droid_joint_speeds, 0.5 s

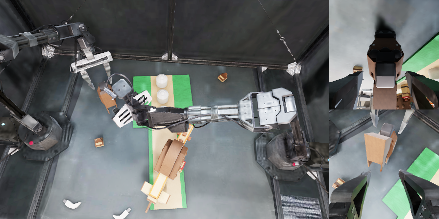R joints 1 32 -15 -51 39 70, 105 162 135, 49 61 -62, 77 -63 -1, 50. L joints 65 3 26 -26 80 -48, 201 263 111, -47 -26 -84, 50 -87 -1, 62. Camera -260 -17 867, 44 2 -90, 8 -100 1

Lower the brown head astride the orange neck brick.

[0.00, 0.00, 0.00, 0.00, 0.00, -0.01, 0.20, 0.00, 0.00, -0.01, 0.01, 0.00, -0.01, 0.68]
